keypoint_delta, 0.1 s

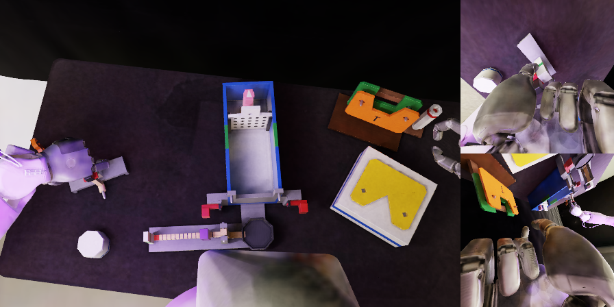R 402 765 251, -52 79 33, -20 26 -94, 12, tips -53 -84 193, -46 -100 192, -28 -77 100, -9 -79 93, 10 -87 83. L -341 950 253, -12 94 32, 86 -6 50, 42, tips -53 71 198, -51 121 198, -23 75 103, -3 77 97, 16 85 87. Camera 1045, 0 96 29, 100 0 0

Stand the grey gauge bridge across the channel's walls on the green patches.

R500500500501499504499501496t500500500i500500500 L500500500475502486525499514t504508498i503492498r500500500
